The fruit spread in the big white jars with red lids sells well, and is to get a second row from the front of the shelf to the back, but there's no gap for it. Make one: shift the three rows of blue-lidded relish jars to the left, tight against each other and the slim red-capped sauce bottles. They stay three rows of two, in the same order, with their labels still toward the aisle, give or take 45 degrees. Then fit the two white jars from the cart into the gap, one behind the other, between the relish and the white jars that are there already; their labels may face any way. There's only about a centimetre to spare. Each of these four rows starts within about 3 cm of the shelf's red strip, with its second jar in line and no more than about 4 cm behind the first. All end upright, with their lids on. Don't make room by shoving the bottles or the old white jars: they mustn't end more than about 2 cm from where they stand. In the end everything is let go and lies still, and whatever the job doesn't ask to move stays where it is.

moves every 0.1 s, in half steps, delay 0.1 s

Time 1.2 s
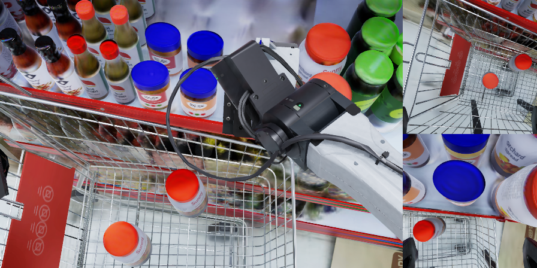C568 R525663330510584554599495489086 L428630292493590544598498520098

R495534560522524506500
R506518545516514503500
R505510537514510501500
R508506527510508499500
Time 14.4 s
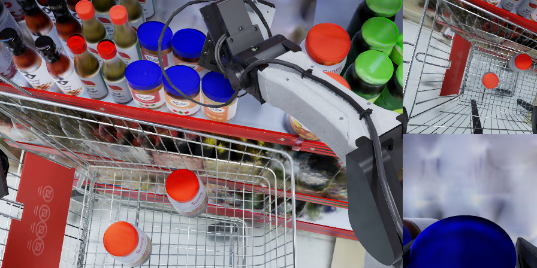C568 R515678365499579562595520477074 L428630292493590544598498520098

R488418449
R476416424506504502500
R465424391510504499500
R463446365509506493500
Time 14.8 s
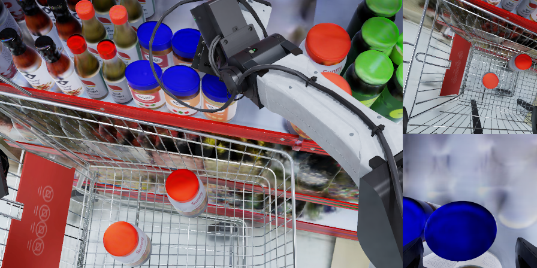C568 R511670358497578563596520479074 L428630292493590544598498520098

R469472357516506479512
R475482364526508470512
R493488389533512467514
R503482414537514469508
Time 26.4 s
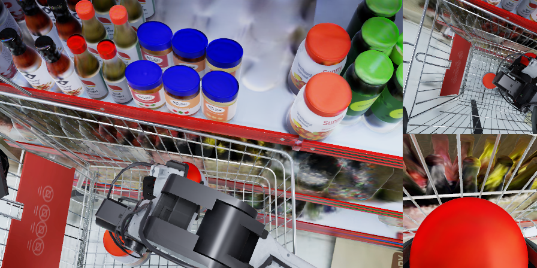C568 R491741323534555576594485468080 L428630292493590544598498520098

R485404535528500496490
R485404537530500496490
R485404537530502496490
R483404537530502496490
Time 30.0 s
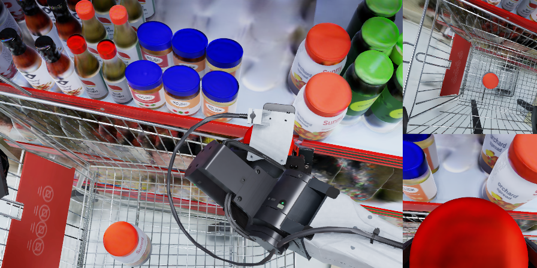C568 R526665315517566573598490486080 L428630292493590544598498520098

R496430528529508516490
R496434528527508514490
R498438526525508512490
R498440526525508512490
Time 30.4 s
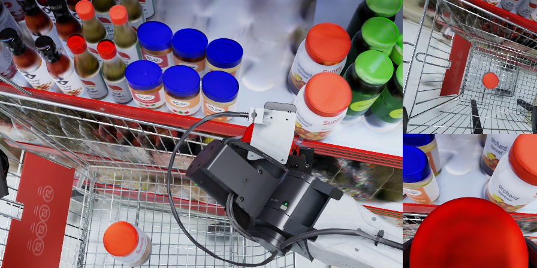C568 R526664315516565574599492486080 L428630292493590544598498520098

R498440526525508512490
R498438526525508512490
R498440526525508512490
R498440526525508512490
R498438526525508512490
R498438526525508512490
R498440526525508512490
R498440526525508512490
R498440526525508512490
R498440526525508512490
R498440526525508512490
R498442524523508510490
R498450520521506508490
R501462516516506503490
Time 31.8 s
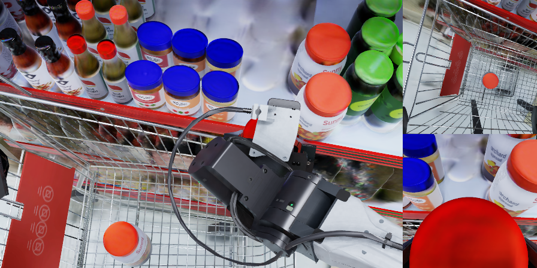C568 R525661316514562577599497484080 L428630292493590544598498520098

R501472512512504503490
R501478510510504501490
R501478510510504501490
R501478510510504501490
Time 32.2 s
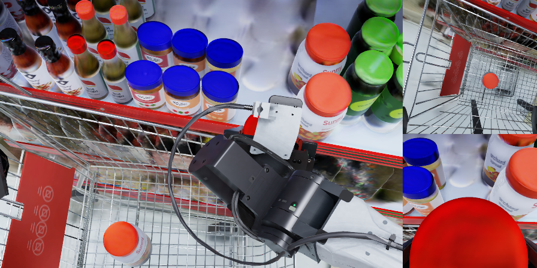C568 R525660317514561578599498484080 L428630292493590544598498520098

R498480524510504503490
R497482536510504503490
R491484563509502507490
R481488585509498511490
R476492602509494513490
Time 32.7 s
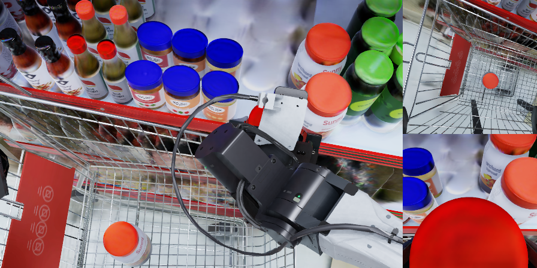C568 R528659322517559579598498481080 L428630292493590544598498520098

R467490612511490515490
R463486615513486517490
R460480617515486517490
R460478619515484517490
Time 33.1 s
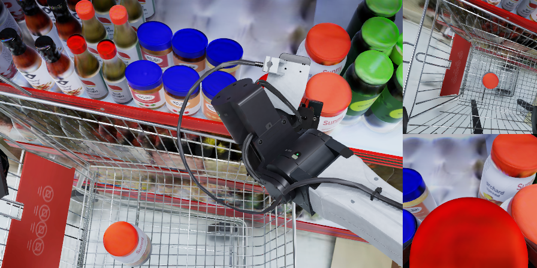C568 R530661336519559579598498479080 L428630292493590544598498520098

R460478621515484517490
R462480617515484517490
R465482614517486517490
R463482609517484517490
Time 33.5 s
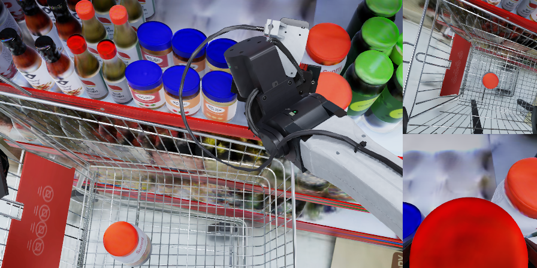C568 R531663352518558579598498479080 L428630292493590544598498520098

R461476611519484518490
R461470613520484520490
R463466615522484520490
R463464609524484520490
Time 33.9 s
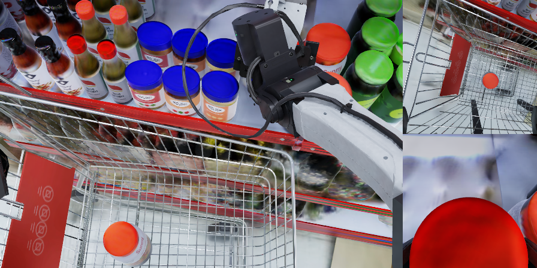C568 R532667364517559579598498480080 L428630292493590544598498520098

R464464601522484520490
R466478576521486518490
R464492553517486517490
R462516527509484515490
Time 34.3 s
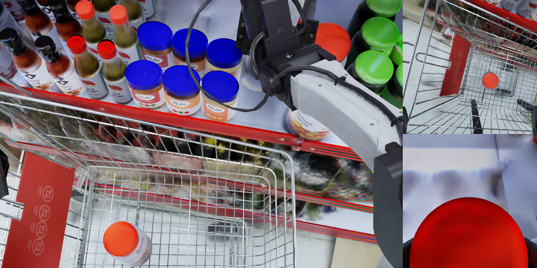C568 R534668375516558580598499480080 L428630292493590544598498520098

R463536513501484512490
R464552503493484509490
R466570495487482507490
R466570493485482507514
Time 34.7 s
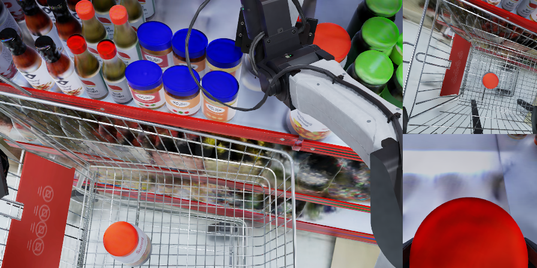C568 R533668376516556581598500481080 L428630292493590544598498520098

R468568493485484507510
R469568491485484507508
R473578486480484504500
R473586482476484504500
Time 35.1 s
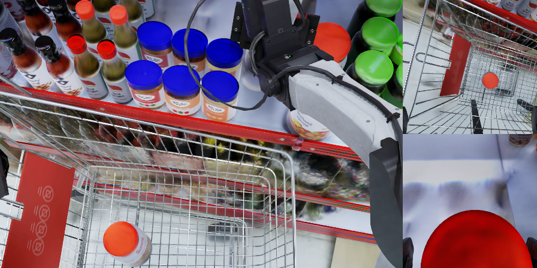C568 R532666378515552584598502481090 L428630292493590544598498520098

R474590478474482502500
R473580464472484502500
R474570448470484500500
R480566418468488495500
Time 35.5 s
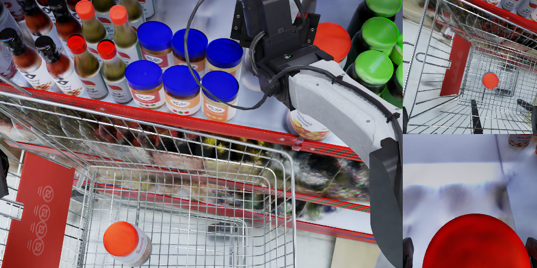C568 R532665378515552584598503481090 L428630292493590544598498520098

R489562389464492493500
R483560356466492493500
R479562340468494495500
R476566324472494498500
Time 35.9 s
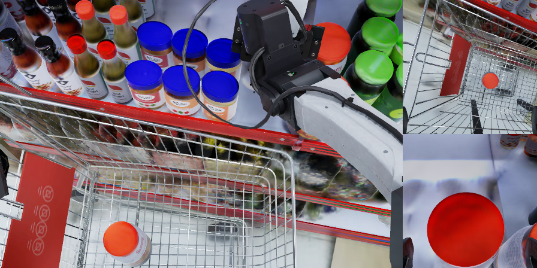C568 R532660366518551584598500480090 L428630292493590544598498520098

R477564318474494498500
R482566328476494498506
R486568344476496498506
R494576375474498496506
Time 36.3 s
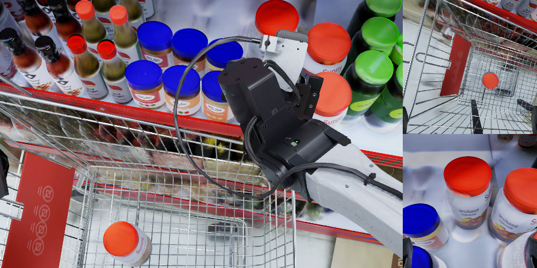C568 R527655342515548586598503481093 L428630292493590544598498520098

R498584398470498494500
R504590424469498489500
R507592438469496489500
R506590450469494487500
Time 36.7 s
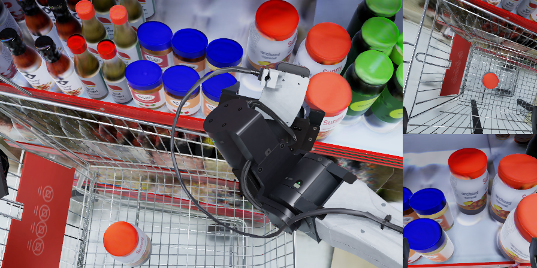C568 R526653331515546587598507480097 L428630292493590544598498520098

R506590456469494487500
R501586462469492487500
R501586464469490487500
R501586466467490487500
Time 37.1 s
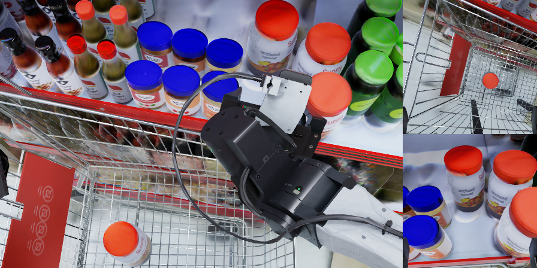C568 R526654329517546587597508477097 L428630292493590544598498520098

R501586466467488485500
R501586466469488485500
R499584468469488487500
R499584468469488487500
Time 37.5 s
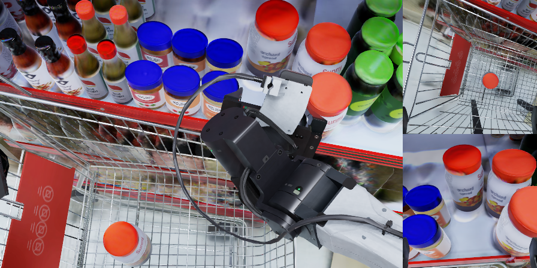C568 R527654329517546587597508477097 L428630292493590544598498520098

R497584468469488487500
R497584468469488487500
R499584468469488487500
R499584468469488487500
R499584468469488487500
R499584468469488487500
R499586468469488487500
R496578472471488488500
R492560479475490492500
R489548485478492494500
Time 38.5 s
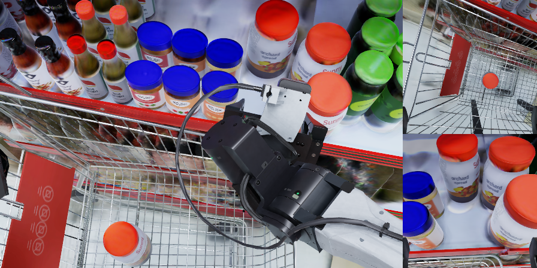C568 R528658327518550585597503478097 L428630292493590544598498520098

R489546485480492496500
R489542487480492496500
R487540487482492497500
R487540487482490497500
